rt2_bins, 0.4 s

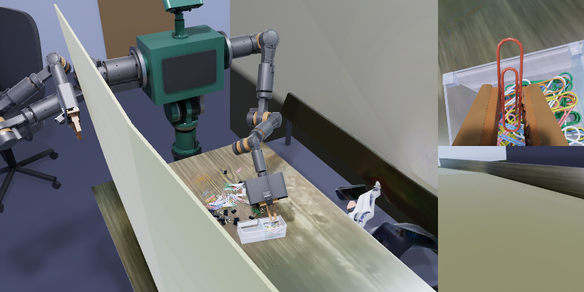R 269 -496 380, 77 2 -64, -64 2 -77, 72. L 658 45 78, 71 -13 -69, -39 -89 -24, 9. Camera 1501 -622 1108, -73 39 -56, 47 88 0

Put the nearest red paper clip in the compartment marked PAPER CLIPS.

0 128 128 128 128 128 128 3 128 129 117 129 129 128 229
